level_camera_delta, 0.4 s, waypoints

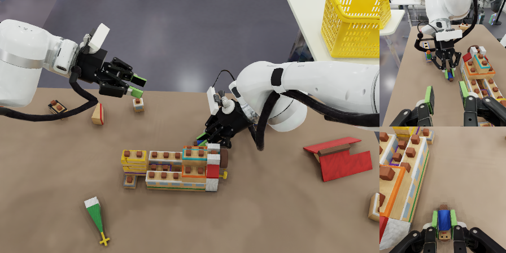R 39 758 545, -70 70 -10, -14 1 99, 22. L -133 582 597, 91 40 -11, -5 -16 -99, 45. Camera 778, 0 78 62, 100 0 0

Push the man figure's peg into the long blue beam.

R500424500464537494479 L500500500500500500499
